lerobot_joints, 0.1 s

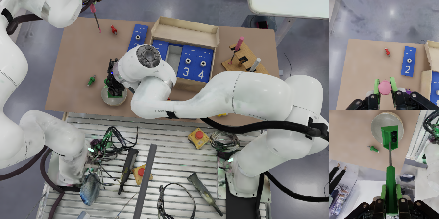R joints 38 -7 33 -121 6 150 148, 198 217 280, 16 52 -84, -96 -13 -26, 19. L joints -20 -34 1 -128 22 124 -36, 490 312 396, 54 12 -84, 20 -98 -1, 19. Camera -248 -25 1162, 37 1 -93, 8 -100 1
{"right_j1.pos": 38.1, "right_j2.pos": -6.7, "right_j3.pos": 33.1, "right_j4.pos": -121.4, "right_j5.pos": 6.5, "right_j6.pos": 149.7, "right_j7.pos": 147.7, "right_grip.pos": 23, "left_j1.pos": -20.0, "left_j2.pos": -33.9, "left_j3.pos": 1.2, "left_j4.pos": -128.1, "left_j5.pos": 22.2, "left_j6.pos": 123.8, "left_j7.pos": -36.1, "left_grip.pos": 23}

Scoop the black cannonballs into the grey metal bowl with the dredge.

{"right_j1.pos": 38.1, "right_j2.pos": -5.2, "right_j3.pos": 33.9, "right_j4.pos": -121.8, "right_j5.pos": 4.4, "right_j6.pos": 151.4, "right_j7.pos": 149.7, "right_grip.pos": 0, "left_j1.pos": -20.0, "left_j2.pos": -33.9, "left_j3.pos": 1.2, "left_j4.pos": -128.1, "left_j5.pos": 22.2, "left_j6.pos": 123.8, "left_j7.pos": -36.1, "left_grip.pos": 0}
